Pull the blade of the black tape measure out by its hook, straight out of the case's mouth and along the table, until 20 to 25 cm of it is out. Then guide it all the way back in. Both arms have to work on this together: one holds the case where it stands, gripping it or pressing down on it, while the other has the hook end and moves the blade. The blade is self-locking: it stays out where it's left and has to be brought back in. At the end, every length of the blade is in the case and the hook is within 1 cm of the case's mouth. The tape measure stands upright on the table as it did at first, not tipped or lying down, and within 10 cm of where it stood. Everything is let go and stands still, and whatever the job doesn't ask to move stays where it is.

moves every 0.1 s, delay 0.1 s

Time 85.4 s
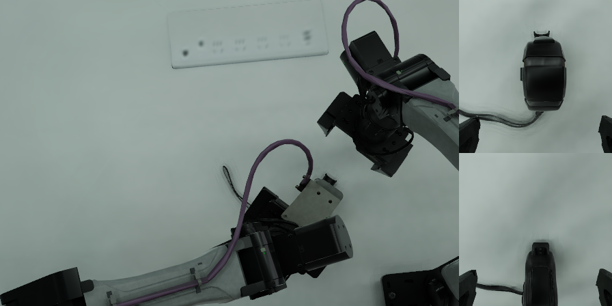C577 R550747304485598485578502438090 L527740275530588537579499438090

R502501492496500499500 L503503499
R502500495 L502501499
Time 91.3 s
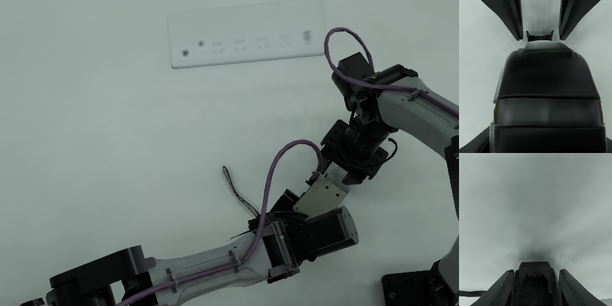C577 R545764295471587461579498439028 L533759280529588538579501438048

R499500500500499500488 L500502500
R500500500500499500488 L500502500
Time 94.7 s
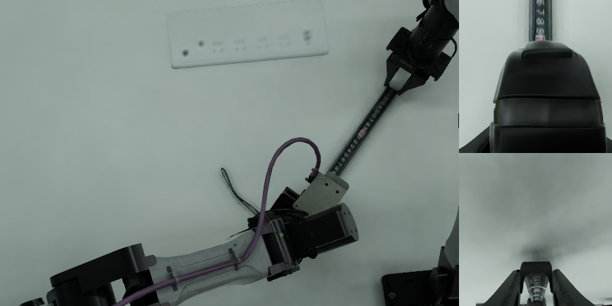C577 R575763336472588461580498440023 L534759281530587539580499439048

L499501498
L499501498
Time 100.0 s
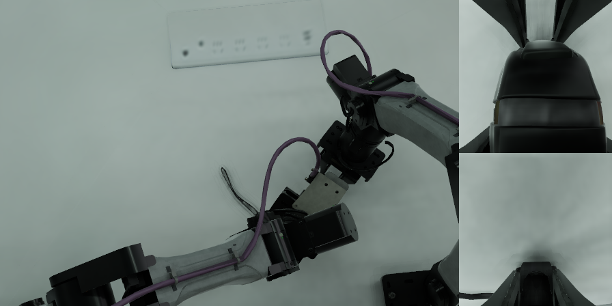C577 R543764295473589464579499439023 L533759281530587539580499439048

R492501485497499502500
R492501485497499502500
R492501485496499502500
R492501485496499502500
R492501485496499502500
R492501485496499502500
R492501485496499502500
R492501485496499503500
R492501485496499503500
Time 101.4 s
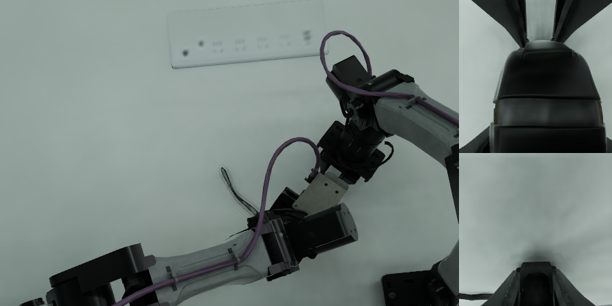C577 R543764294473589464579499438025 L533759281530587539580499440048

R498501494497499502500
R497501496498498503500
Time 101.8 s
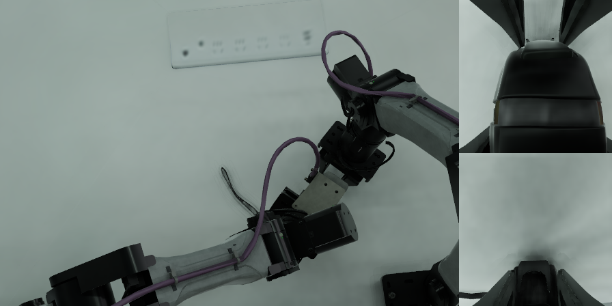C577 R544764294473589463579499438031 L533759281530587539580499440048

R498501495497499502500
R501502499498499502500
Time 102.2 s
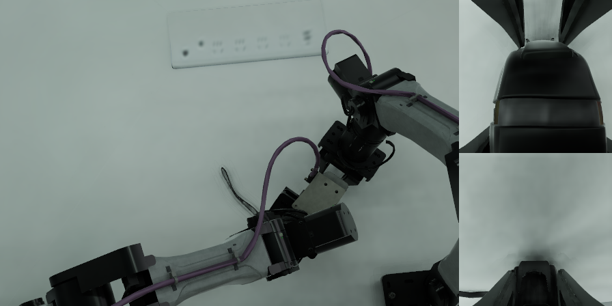C577 R544764294471588462579500439030 L533759281530587538580499440048

R508502507
R508502507501500498494
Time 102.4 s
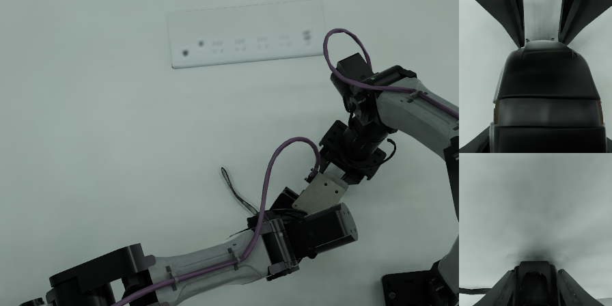C577 R543764294470586460579500439030 L533759281530587538580499440048

R507502507502500497494
R507502506502500496488
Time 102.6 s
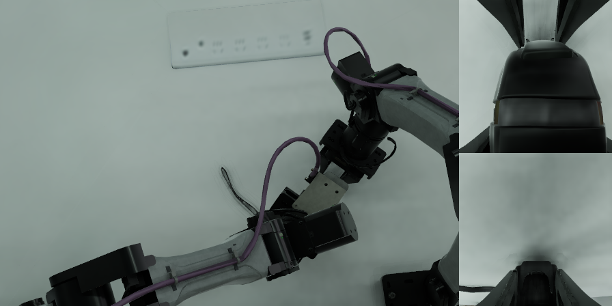C577 R543764294469586459579500439027 L533759281530587538579499439048

R508503505502500496488
R508503506502500496489
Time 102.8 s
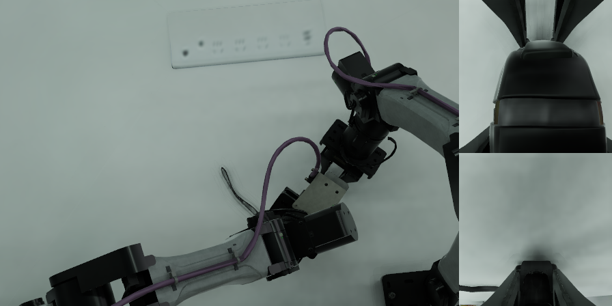C577 R543764294469586459579500439023 L533759281530587538579499439048

R508503506502500496494
R507503506502500496494
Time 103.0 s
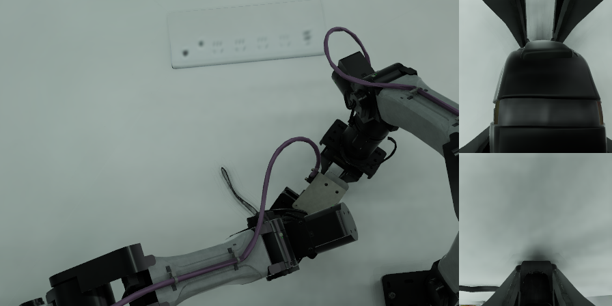C577 R543764294469586459579500439023 L533759281530587538579499439048

R504502502503500496494
R502502499503500497504
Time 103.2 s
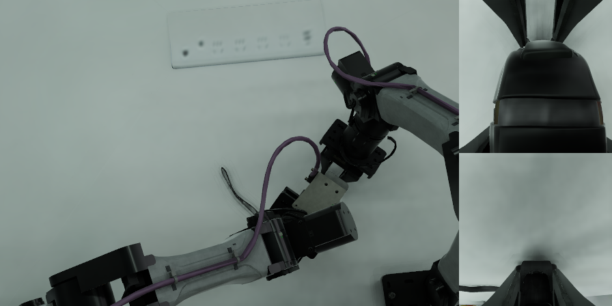C577 R543764294469585459579500439023 L533759281530587538579499439048

R500502497503500497500
R501502498503500497500
R499502495503500497500
R497502493503500497500
R496502491503500497500
R495502490502500497500
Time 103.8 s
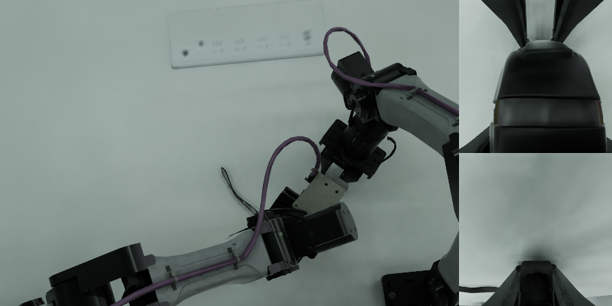C577 R543764294469586459579499439023 L533759281530587538579499439048

R495502490
R495502490
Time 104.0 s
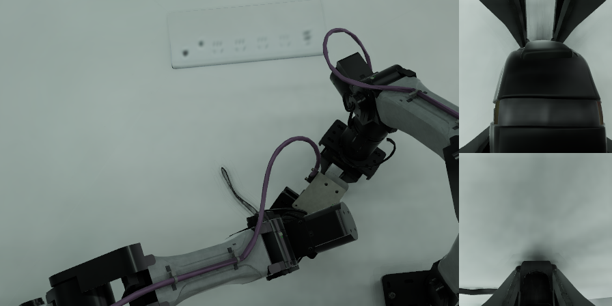C577 R543764294470587460579499439023 L533759281530587538579499439048

R495502490
R495502490
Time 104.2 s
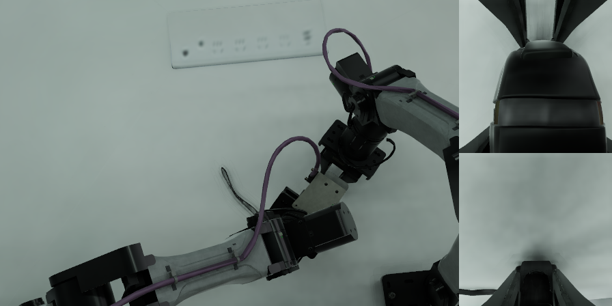C577 R543764294471587461579499439023 L533759281530587538579499439048

R495502490
R495502490
R495502490
R495502490
R495502490
R495502490
R495502490
R495502490
R495502490
R497502493
R500502496
R500502496500499500514
R499502496500499500513
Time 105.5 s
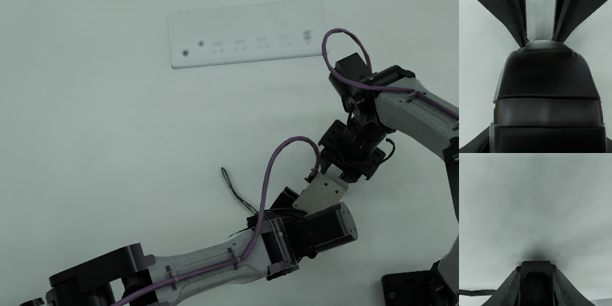C577 R543764294471587461579499439027 L533759281530587538579499439048

R499502496500499500508
R500502496
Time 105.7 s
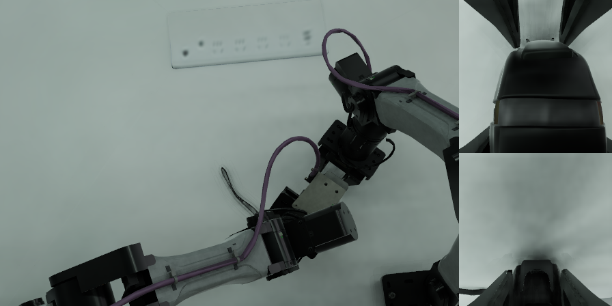C577 R543764294470587461579499438035 L533759281530587538579499439048

R500502496
R500502496
R502502499
R504502502
R506502504
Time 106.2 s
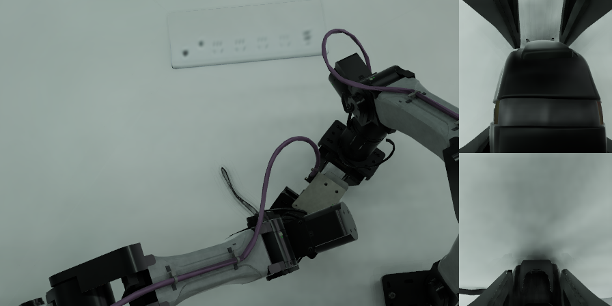C577 R543764294470587461579499439035 L533759281530587538579499439048

R507502505
R508502506
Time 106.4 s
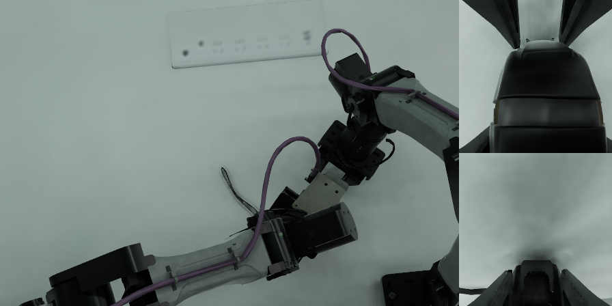C577 R543764294470587461580500440035 L533759281530587538579499439048

R509501509
R508500508
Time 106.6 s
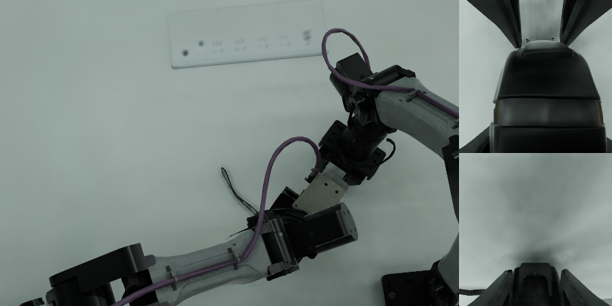C577 R544764294470587460580499440035 L533759281530587538579499439048

R506500508
R505500505
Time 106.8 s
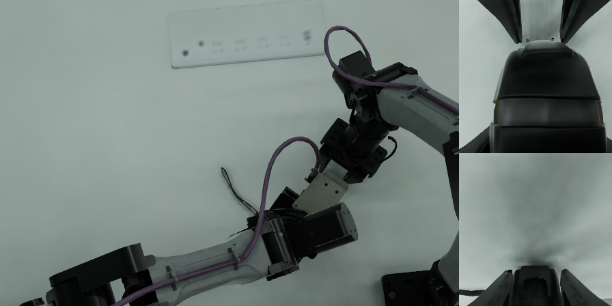C577 R544764295470587460580500440035 L533759281530587538579499439048

R505500505
R505500505
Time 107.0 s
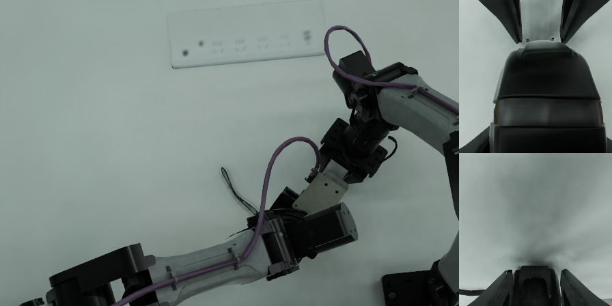C577 R544764295470587460580500440035 L533759281530587538579499439048

R505500505
R504500504
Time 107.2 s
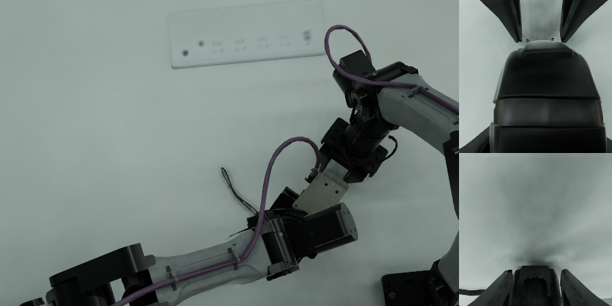C577 R545764296470587460580500440035 L533759281530587538579499439048

R503500502
R502500501
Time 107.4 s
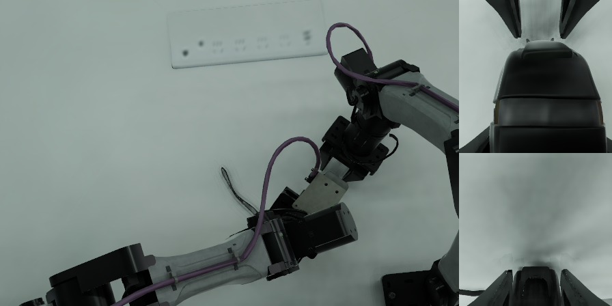C577 R545764296470587460580500440035 L533759281530587538579499439048

hold
hold
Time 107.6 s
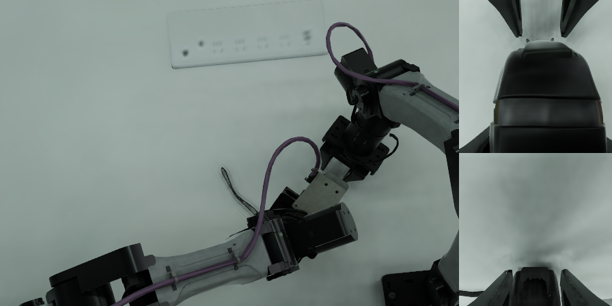C577 R545764296471587460580499440035 L533759281530587538579499439048

hold
hold
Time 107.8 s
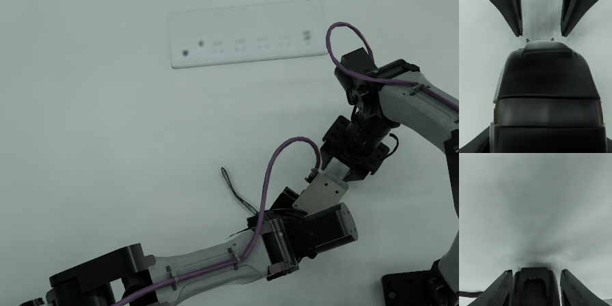C577 R545764296471587460580499440035 L533759281530587538579499439048

hold
R500500500500500500494
R500500500500500500494
R500500500500500500488
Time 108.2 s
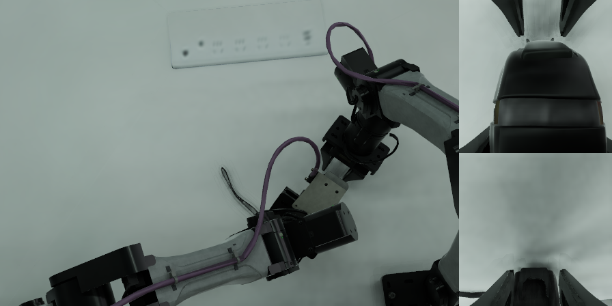C577 R545764296471587460580499440030 L533759281530587538579499439048

R500500500500500500488
R500500500500500500488
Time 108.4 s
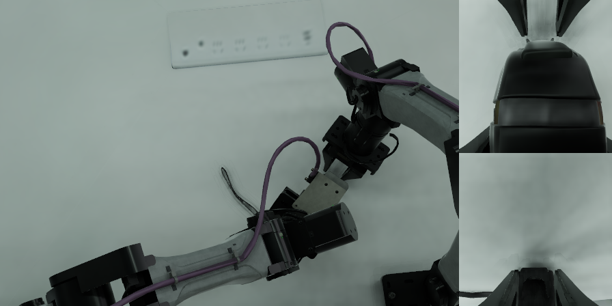C577 R545764296471587460580499440023 L533759281530587538579499439048

R500500500500500500491
R500500500500500500495
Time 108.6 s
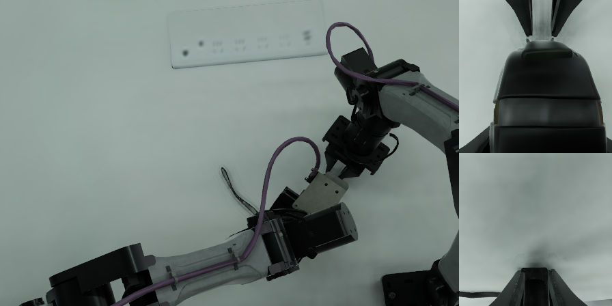C577 R545764296471587460580499440015 L533759281530587538579499439048

hold
hold
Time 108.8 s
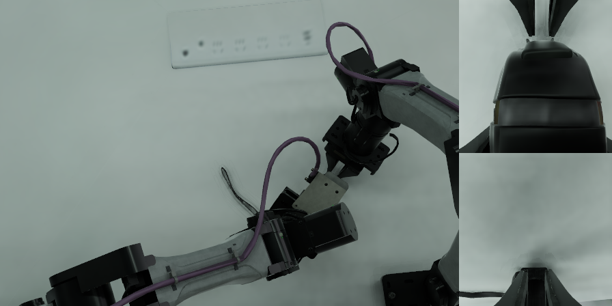C577 R545764296471587460580499440012 L533759281530587538579499439048

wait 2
R497500497
R494500494
R492500492
R492500492
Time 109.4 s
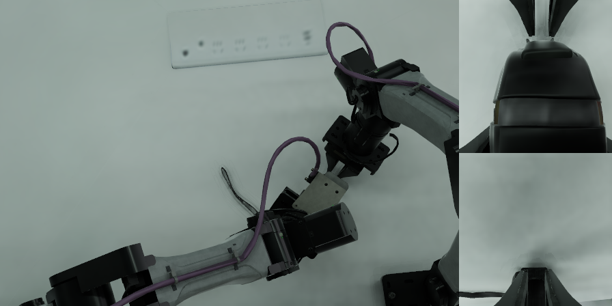C577 R545764296472587460580498440012 L533759281530587538579499439048

R492500491
R491500488
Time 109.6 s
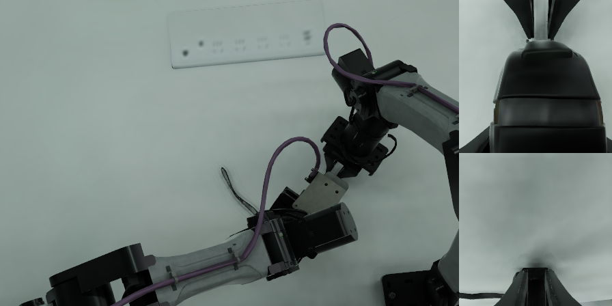C577 R545765296472588461580498440012 L533759281530587538579499439048

R489499486
R489498485
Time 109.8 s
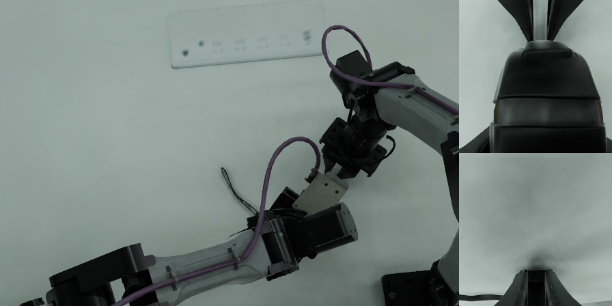C577 R544765295473588460580497440012 L533759281530587538579499439048

R490496488
R491496489
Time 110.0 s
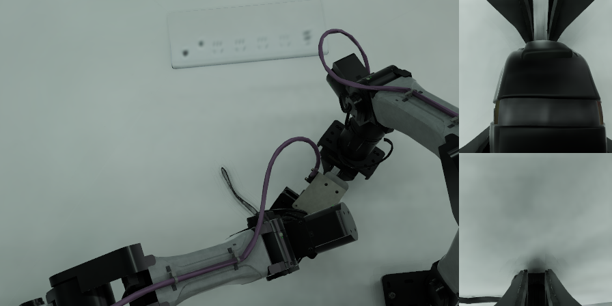C577 R544765295474588461580497440012 L533759281530587538579499439048

R491496489499500503500
R491496489499500503500
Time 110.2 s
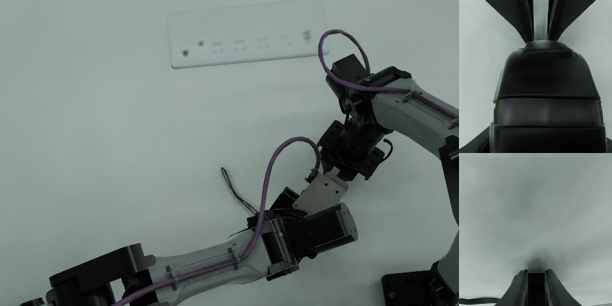C577 R544766295474589462579497439012 L533759281530587538579499439048

R492495489499500504500
R492495489499500504500
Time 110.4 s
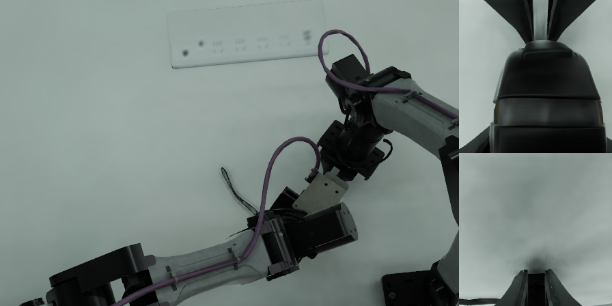C577 R544766295474589462579497439012 L533759281530587538579499439048

R492495489498500504500
R492495489497500503500
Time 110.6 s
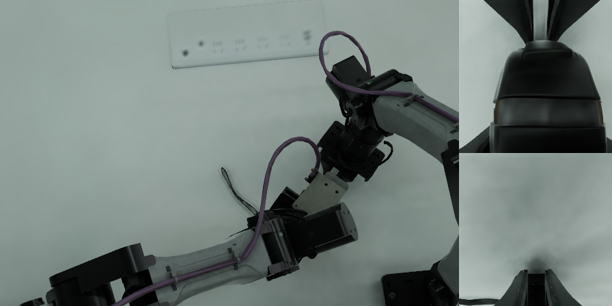C577 R544766295474590464579499439012 L533759281530587538579499439048

R493496490496500503500
R493496489495500504500
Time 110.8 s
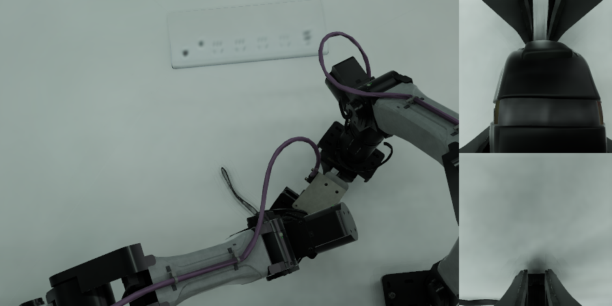C577 R544766295474590465579499439012 L533759281530587538579499439048

R493496489495500504500
R493496489495500504500
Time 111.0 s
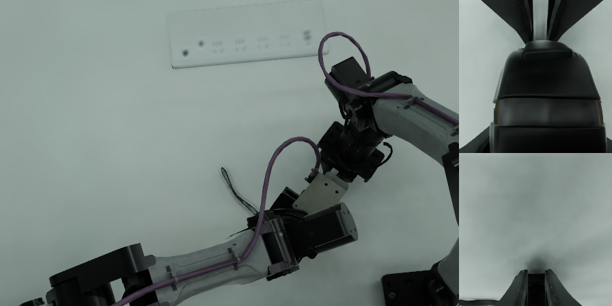C577 R544766295474590465580499439012 L533759281530587538579499439048

R493496490495500504500
R493496490495500504500
R493496490495500504500
R493496490495500504500
R493496490495500504500
R497495494495500504500 L500500500500500500504
R501495498495500504500
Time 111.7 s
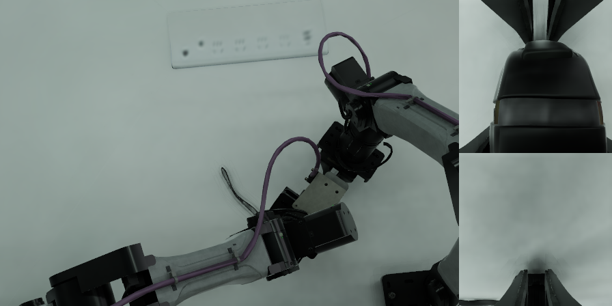C577 R544766295474590465580499439012 L533759281530587538579499439048

R506493504495500504500
R510491510495500504500
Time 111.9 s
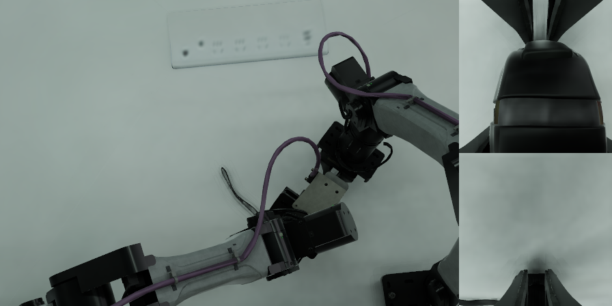C577 R544765295473590464580500440012 L533759281530587538579499439048

R514487515497500501532 L500500500500500500538
R518486520500500498532 L500500500500500500538
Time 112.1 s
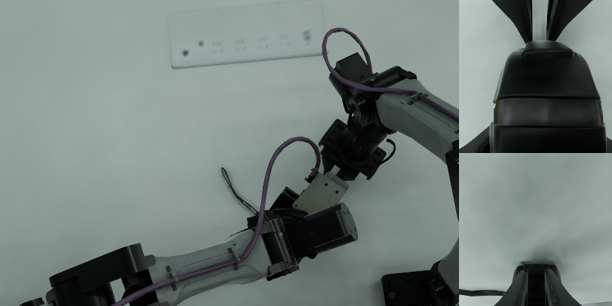C577 R544762295470587461579500439027 L532761280528589536579500438062

R520482521506500493540 L503495503501499498522
R521478521510500490537 L514478510504498491500
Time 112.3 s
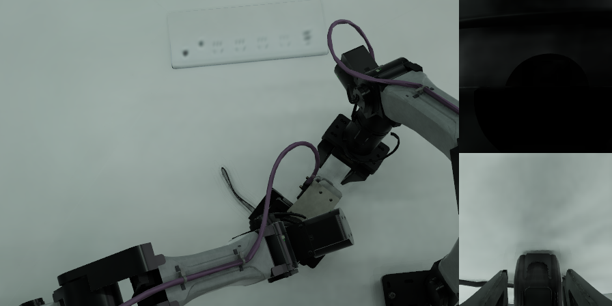C577 R544760297469587461579500439049 L529765278523591534578504437084

R520473518514500486525 L514475510504498491500
R519468520518501484508 L513474509504498491500
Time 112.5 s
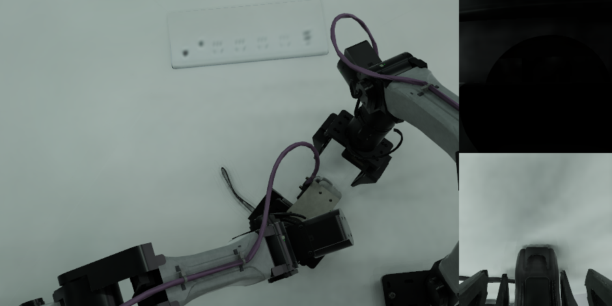C577 R546756298472589463579500439079 L529765278523591534578504437084

R518471517518501484500 L509461503504498491500
R518477513517502484500 L505448498504498491500
